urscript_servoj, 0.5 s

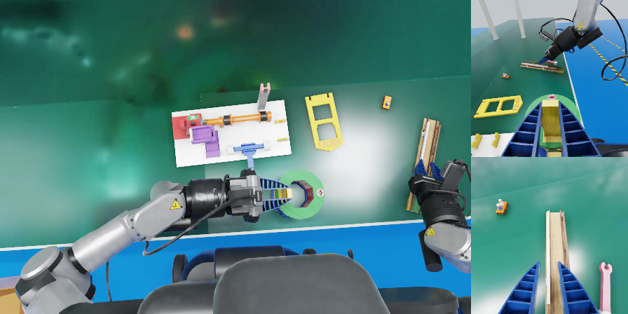R joints -8 -83 75 -97 51 44 63, 281 -523 62, 73 -25 -63, -32 -95 0, 26. L joints -18 42 -50 -114 -82 -32 -17, 220 -98 214, 1 -97 -26, -100 -1 -1, 22. Camera 184 21 1071, 15 -1 -99, -6 -100 0
servoj([-0.1466, -1.4551, 1.3146, -1.6986, 0.8825, 0.7753, 1.0950]) # right
rq_move(190) # right
servoj([-0.3125, 0.7324, -0.8712, -1.9884, -1.4328, -0.5516, -0.2923]) # left
rq_move(201) # left

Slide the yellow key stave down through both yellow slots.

rq_move(189) # right
servoj([-0.2826, 0.7015, -0.8478, -1.9518, -1.4213, -0.5851, -0.2431]) # left
rq_move(255) # left
